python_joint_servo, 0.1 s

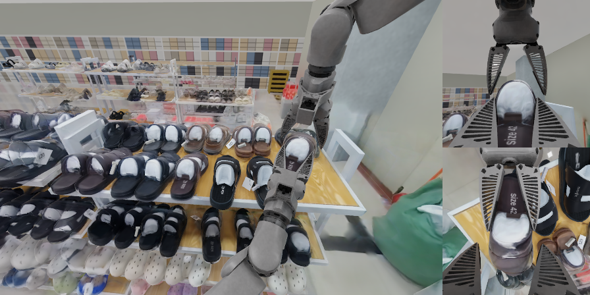R joints 80 -30 -156 -103 19 16 55, 424 -247 206, 27 -15 -95, 51 86 1, 118. L joints 73 1 51 -95 8 -12 23, 388 -225 179, 85 -46 27, -47 -88 -1, 77. Base. Camera -100 26 515, 84 0 -55, 0 -100 0
right.servo_j([1.402, -0.523, -2.716, -1.799, 0.331, 0.274, 0.958])
right.gripper.move(0.118)
left.servo_j([1.279, 0.024, 0.890, -1.658, 0.145, -0.216, 0.408])
left.gripper.move(0.077)
base.move(0.000, 0.000, 0.000)

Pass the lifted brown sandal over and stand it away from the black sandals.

right.servo_j([1.388, -0.534, -2.707, -1.800, 0.314, 0.264, 0.961])
right.gripper.move(0.120)
left.gripper.move(0.039)
